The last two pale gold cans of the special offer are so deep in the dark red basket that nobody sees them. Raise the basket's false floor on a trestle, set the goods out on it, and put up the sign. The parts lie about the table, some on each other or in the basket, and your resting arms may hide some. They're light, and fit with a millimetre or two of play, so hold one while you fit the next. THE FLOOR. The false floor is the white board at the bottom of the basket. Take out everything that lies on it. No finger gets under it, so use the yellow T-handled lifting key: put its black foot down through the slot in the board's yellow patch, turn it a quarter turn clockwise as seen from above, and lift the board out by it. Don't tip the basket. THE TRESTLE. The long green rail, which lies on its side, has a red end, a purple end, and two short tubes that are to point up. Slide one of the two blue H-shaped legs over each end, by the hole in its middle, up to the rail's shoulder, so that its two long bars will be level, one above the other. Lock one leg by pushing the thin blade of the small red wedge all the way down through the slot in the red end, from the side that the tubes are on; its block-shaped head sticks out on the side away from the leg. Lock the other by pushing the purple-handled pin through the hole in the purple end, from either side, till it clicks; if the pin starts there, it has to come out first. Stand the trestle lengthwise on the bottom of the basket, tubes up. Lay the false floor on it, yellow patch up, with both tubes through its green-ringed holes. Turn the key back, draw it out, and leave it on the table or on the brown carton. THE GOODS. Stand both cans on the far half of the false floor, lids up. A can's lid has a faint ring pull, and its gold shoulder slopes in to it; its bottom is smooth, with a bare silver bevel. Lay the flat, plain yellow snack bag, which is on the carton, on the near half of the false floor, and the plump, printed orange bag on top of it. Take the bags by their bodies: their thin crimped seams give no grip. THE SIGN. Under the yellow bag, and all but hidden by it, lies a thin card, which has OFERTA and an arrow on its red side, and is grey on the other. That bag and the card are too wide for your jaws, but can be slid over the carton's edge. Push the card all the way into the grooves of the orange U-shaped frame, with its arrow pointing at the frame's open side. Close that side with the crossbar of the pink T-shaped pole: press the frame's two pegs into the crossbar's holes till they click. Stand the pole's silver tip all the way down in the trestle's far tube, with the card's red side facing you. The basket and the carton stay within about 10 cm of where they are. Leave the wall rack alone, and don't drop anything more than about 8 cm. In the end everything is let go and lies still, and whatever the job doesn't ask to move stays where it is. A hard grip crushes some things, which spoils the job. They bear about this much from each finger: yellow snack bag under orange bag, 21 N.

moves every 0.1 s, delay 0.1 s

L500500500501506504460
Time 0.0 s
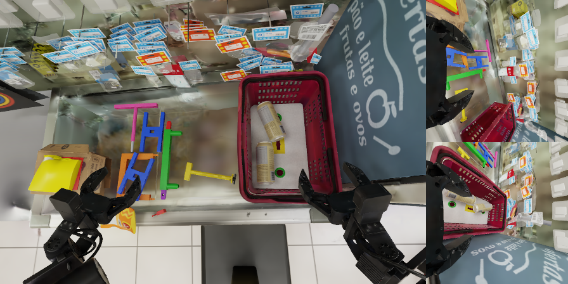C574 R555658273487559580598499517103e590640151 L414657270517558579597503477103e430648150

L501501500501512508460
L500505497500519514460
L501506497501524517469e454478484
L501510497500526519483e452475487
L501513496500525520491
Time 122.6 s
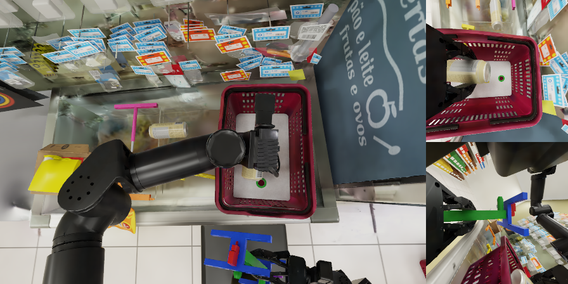C574 R504687200402503517517541590029e604628145 L511676290499597524600503491065e432601245

L472443531519503483490
L467445532520502483490
L460450532521500483490
L456453530521499482490
L448464528522497484490
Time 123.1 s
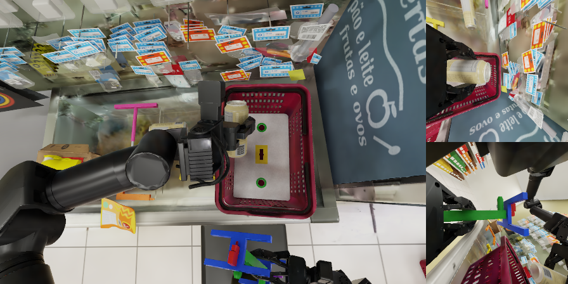C574 R504687200402503517517541590029e604628145 L498648305530577557596478481065e401595234

L443472528524496486490
L443491524524494492490
L444506522524492496490
L458530514521493502490e494531473
L467546511520492508490e507539485
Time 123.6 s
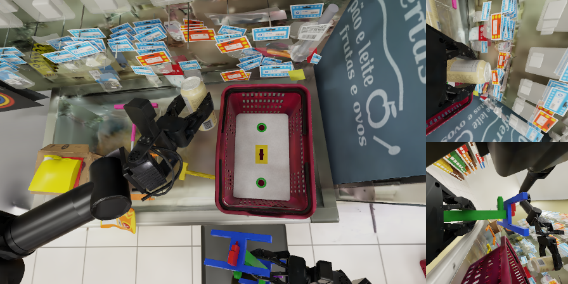C574 R504687200402503517517541590029e604628145 L472637319533536587593474475065e384600213

L484562506517493509490
L495571503516495510490
L504574501513497508490
L509572499511499506490
L509562498507500503490e544548492
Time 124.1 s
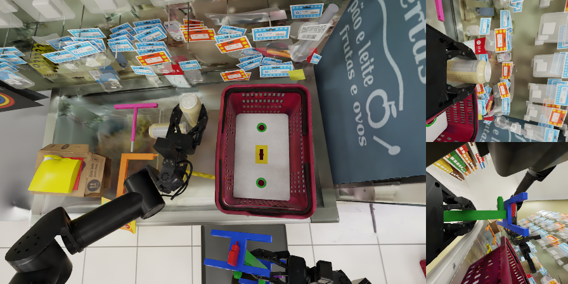C574 R504687200402503517517541590029e604628145 L464665324520510597598498480065e395622211

L507555497503500501490e542542488
L501538498
L501527498
L502510500
hold
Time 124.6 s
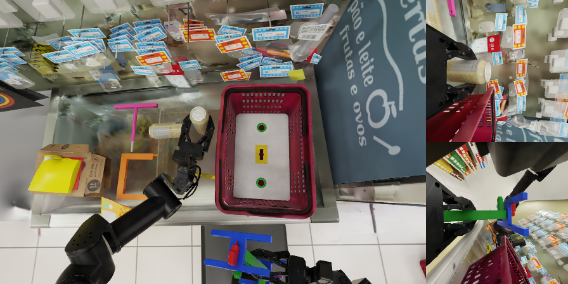C574 R504687200402503517517541590029e604628145 L466687323520506598598502480065e410637209

L501496501
L501496501
L501496501
L501497500
L501498500
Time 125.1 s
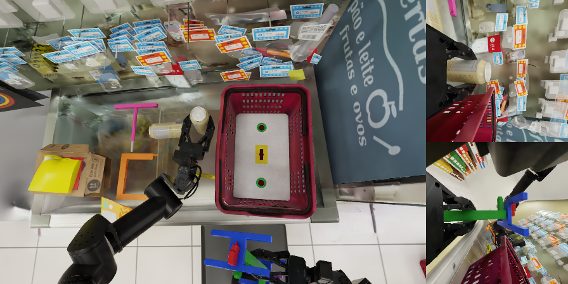C574 R504687200402503517517541590029e604628145 L466687323520506598598501480065e412637209

hold
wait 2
L500511500
L500523500
L500525498
L500519498
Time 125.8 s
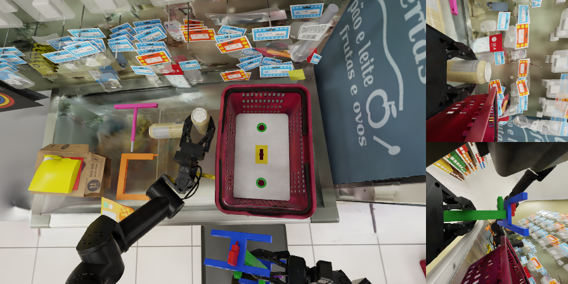C574 R504687200402503517517541590029e604628145 L466691323521505598598501479065e416639209

L500511500
L499509501
L499505500
L499503500
hold
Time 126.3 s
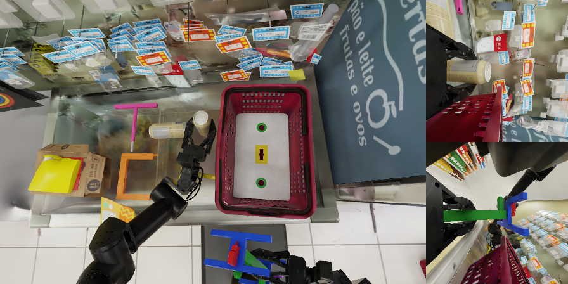C574 R504687200402503517517541590029e604628145 L467696323521505598598501479065e421642208

hold
hold
hold
L499500500500500499521
L500500500500500499521
L500501500500500500519
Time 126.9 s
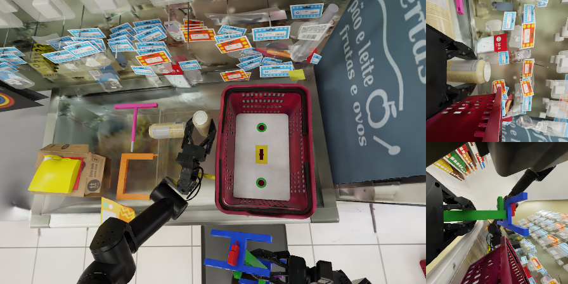C574 R504687200402503517517541590029e604628145 L466695323521505598598500479071e421642208

L500503499499500501508
L499502499
hold
hold
hold
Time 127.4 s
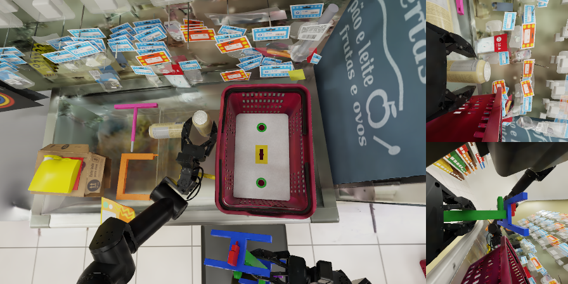C574 R504687200402503517517541590029e604628145 L466696323520506598598501480084e420642208

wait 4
L497499487500500500510
L494499474500500500510
L487502456498505502508
L483503444496509505500
L473506452493516511500
L471508463490522515500e440458482
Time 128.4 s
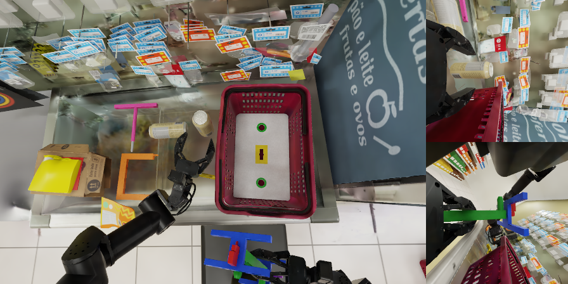C574 R504687200402503517517541590029e604628145 L463695305531510595595505469094e404636201

L465505478490523517500e449455488
L467502484490523516500
L471502488490523515500
L474501490491523515500
L477503490492524514500
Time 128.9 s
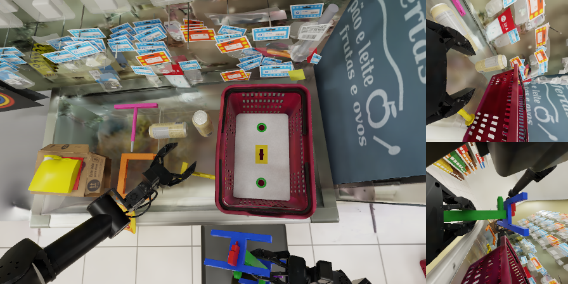C574 R504687200402503517517541590029e604628145 L452701291562541567567517428094e383616197

L480504490492525513500
L480507490492525513500
L482507490493525513500
L483510489493526512500
L484512488493526511500e518512523
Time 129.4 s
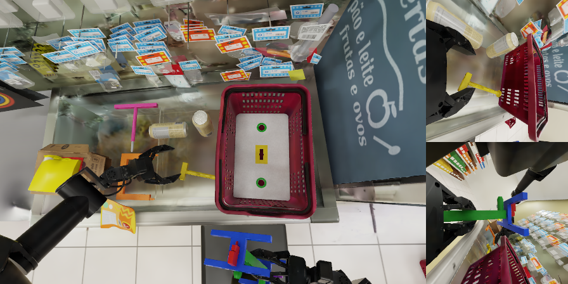C574 R504687200402503517517541590029e604628145 L442706280572565524521512403094e382610203

L485513491494524510500e522515524
L488512493494521508500
L494509497496515506500
L499504503498509504500
L501501501499505502500
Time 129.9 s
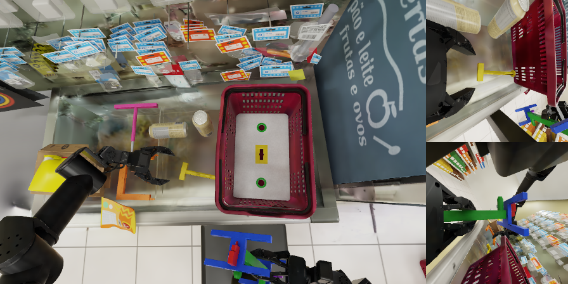C574 R504687200402503517517541590029e604628145 L435712274563577490483501401094e391615214

L502500502
hold
hold
hold
hold
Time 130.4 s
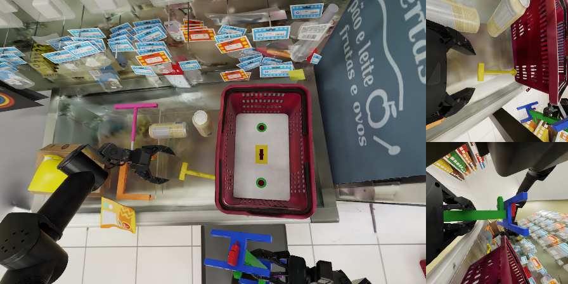C574 R504687200402503517517541590029e604628145 L435712275562578488480500402094e393615216

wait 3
L508509497
L515518494
L517520492
L513518492
L509513495
L507510496
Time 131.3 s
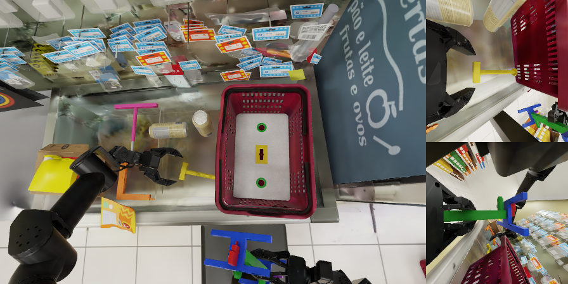C574 R504687200402503517517541590029e604628145 L441719273562578488480501402094e396618217

L506508497
L506508497
L504506497
L502503498
L500502499
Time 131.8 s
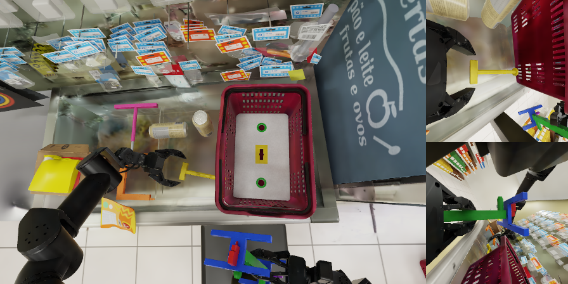C574 R504687200402503517517541590029e604628145 L444721273562578488480500402094e398620217

L500502499
hold
hold
hold
hold
L500500500500500501460
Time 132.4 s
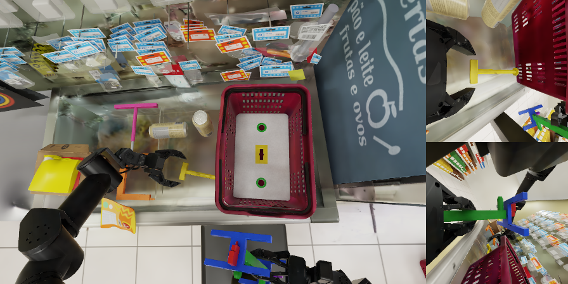C574 R504687200402503517517541590029e604628145 L444722272562578488480500402094e398621217

L500500500500500501460
L499499500500500500460
L497502498499500501460
L498502498499500501460
L499502498499500501460
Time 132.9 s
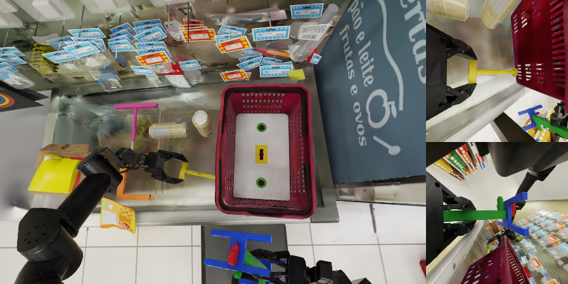C574 R504687200402503517517541590029e604628145 L444721273562578488480501402072e398620217

L499502499
L498502499
L498502498
L499502498
L499502499
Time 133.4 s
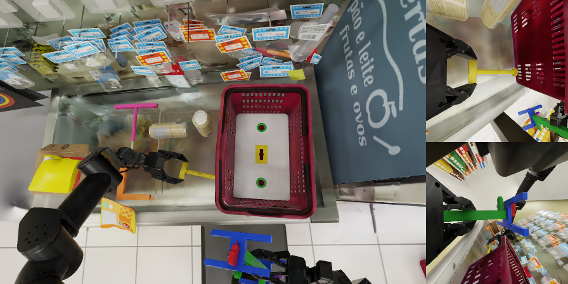C574 R504687200402503517517541590029e604628145 L444721273562578488480500402072e398620217

L498502499
L498502498
L499502498
L499502499
L498502499
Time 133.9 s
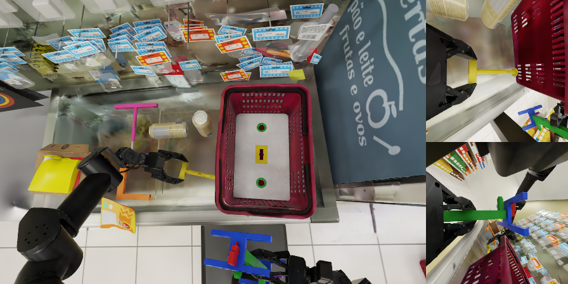C574 R504687200402503517517541590029e604628145 L444721273562578488480500402072e398620217

L498502498
L499502498
L499502499
L498502499
L498502499
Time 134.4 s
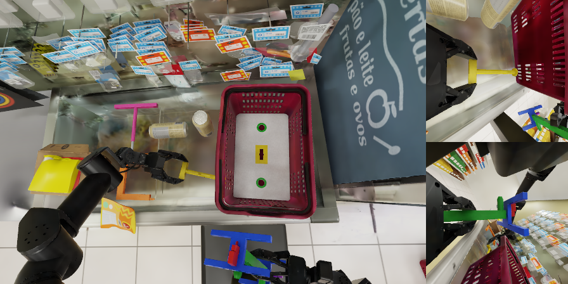C574 R504687200402503517517541590029e604628145 L444721273562578488480500402072e398620217

L498502499
L498502499
L490490500
L481478502
L468459510504501501490
L463446516507502502490
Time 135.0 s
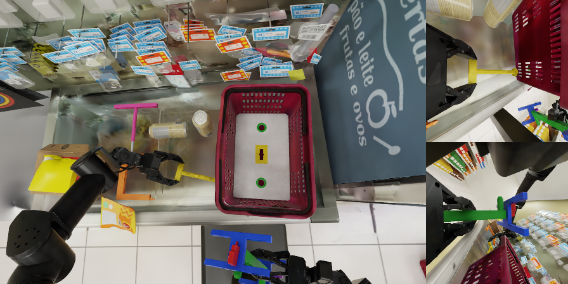C574 R504687200402503517517541590029e604628145 L439717271561578486479499402072e394616215

L463438518515506506490
L468435518521509509490
L477431521526512508490
L483430525529514507490e476468469
L492433529530516505490e483477475
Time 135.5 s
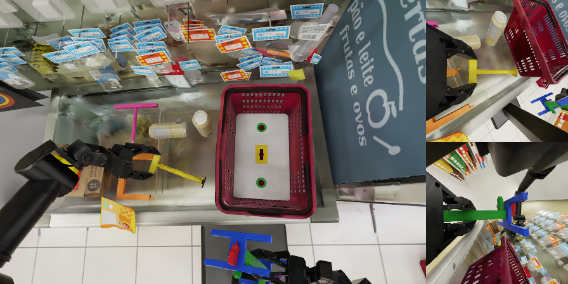C574 R504687200402503517517541590029e604628145 L423689278548588503462524411072e378598204

L498438530530516503490
L506443531530516502490
L511440535531516501490
L520441534530518501490
L526441533530518500490
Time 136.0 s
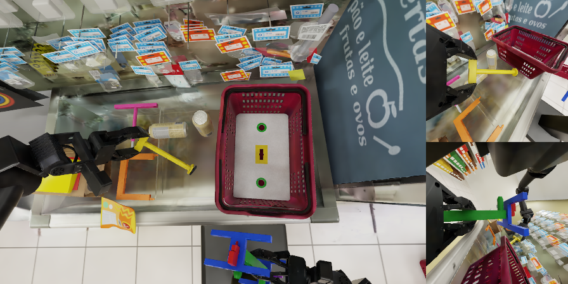C574 R504687200402503517517541590029e604628145 L425661293547581535436559450072e373589197

L537442529529519499490
L543443524529520499490
L551446515528521499490
L554449508527522500490
L559455500526523500490e506508511
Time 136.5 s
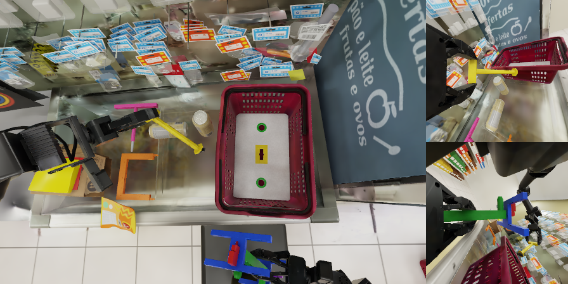C574 R504687200402503517517541590029e604628145 L444636305562560551428568508072e374588200

L561460494525523500490e507510513
L564473483522525501490
L564480477522526503490
L564488474522527504490
L563496471521527505490
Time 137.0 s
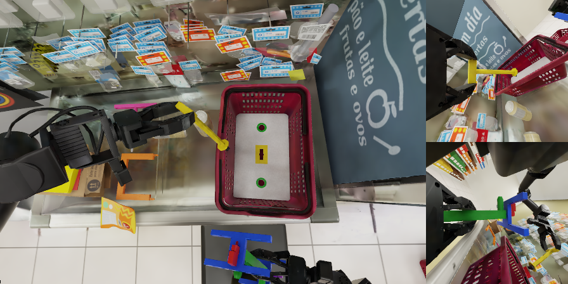C574 R504687200402503517517541590029e604628145 L474623300580544541441548564072e378592207

L559510472518528507490
L557519474517529508490
L553530482516529509490e533520535
L551537488515530510490e539519537
L542547496512528511490
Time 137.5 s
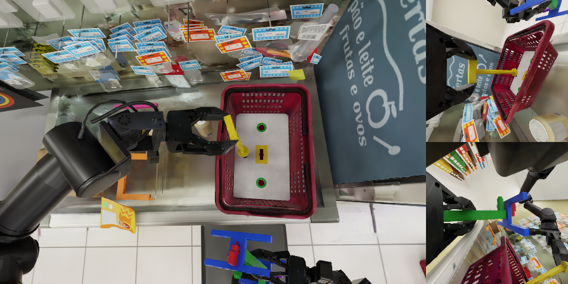C574 R504687200402503517517541590029e604628145 L500635290586550512478514596072e389599221

L534553501512527511490
L519551503507516506490
L509550500501504501490
L501539499
L501528497
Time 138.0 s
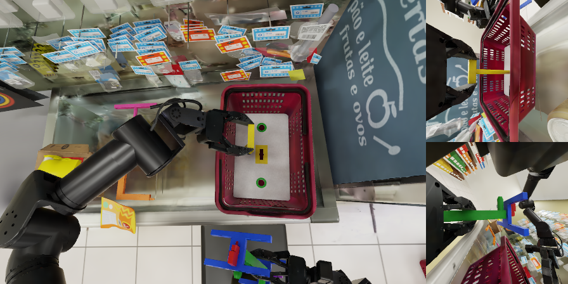C574 R504687200402503517517541590029e604628145 L510661291580559495505500600072e403606231

L502509499
L502501499
L502497500
L502497500
L502497500
L501497500
L501498501
L500498501
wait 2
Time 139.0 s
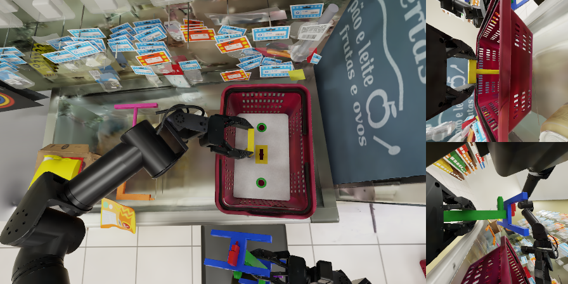C574 R504687200402503517517541590029e604628145 L511666290580559495506501600072e404609231

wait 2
L509501499
L517502498
L523503497
L523504496
L521507496
L520510496
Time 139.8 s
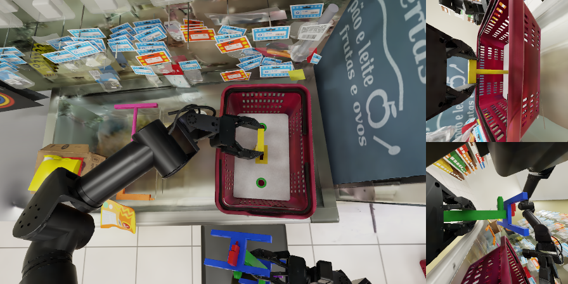C574 R504687200402503517517541590029e604628145 L519666290581559495505501600072e409611233

L511510497
L504508497
L500505499
L500504499
L500504499
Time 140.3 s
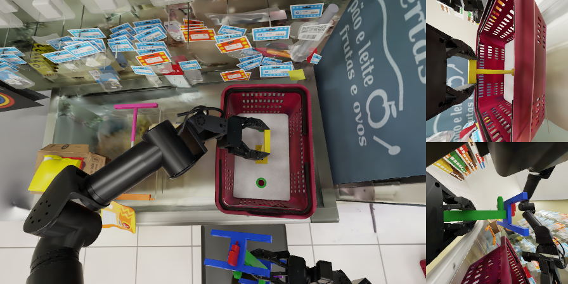C574 R504687200402503517517541590029e604628145 L523668289581559495505501600072e412612234

L500504498
L500503498
L501502499
hold
hold
hold
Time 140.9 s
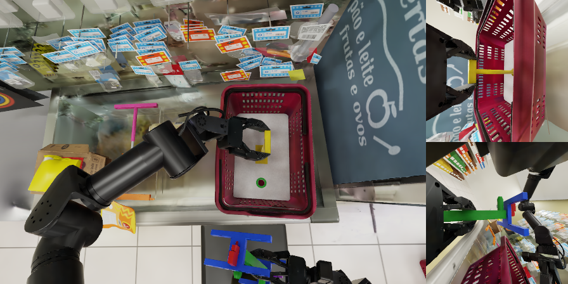C574 R504687200402503517517541590029e604628145 L523669289581559495506501600072e412612234

hold
L498502500
L498504501
L498506501
L499506500
L500506498
L500506499
L500508499
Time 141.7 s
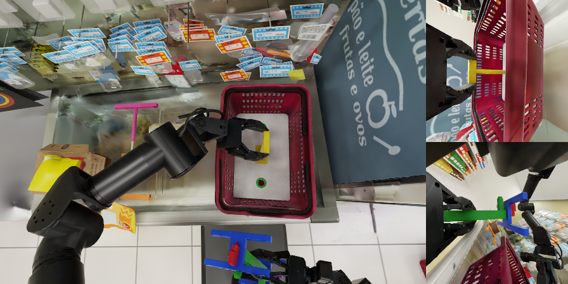C574 R504687200402503517517541590029e604628145 L523672289581559495505501600072e412613234

L499509500
L500506500
L500502500
L499502500
L499502500
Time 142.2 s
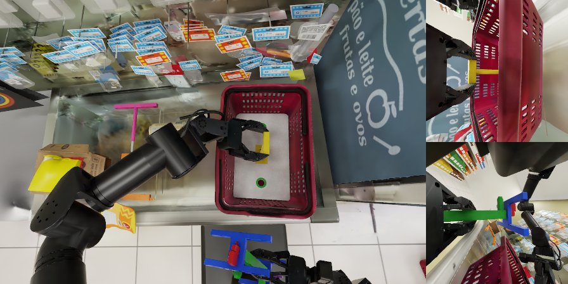C574 R504687200402503517517541590029e604628145 L523674289581559495506501600072e413614234

L499502500
L499502500
L499502499
L499502499
L499502500
L499502500
L499502500
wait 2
L499502500500504501490
L499503499500507501490
L499503500500508501490
L499503501500507501490
L499503501500507501490
L499503501500508501490
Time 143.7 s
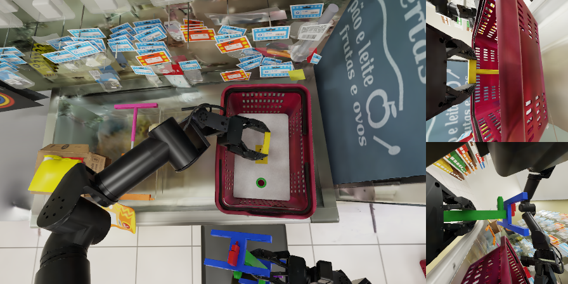C574 R504687200402503517517541590029e604628145 L523674289580558485518501598072e417613236

L499503501500508501490
L499503501500507501490
L499503501500507501490
L498503501501508501490
L499503501501508502490
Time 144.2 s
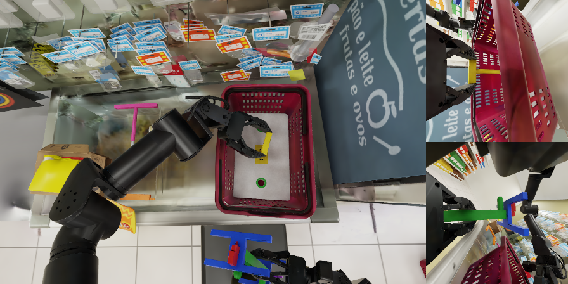C574 R504687200402503517517541590029e604628145 L523674288577558473532501595072e424613239

L499503502500507502490
L498502502500507501490
L498503502501508501490
L499503502501508501490
L499502502501507502490
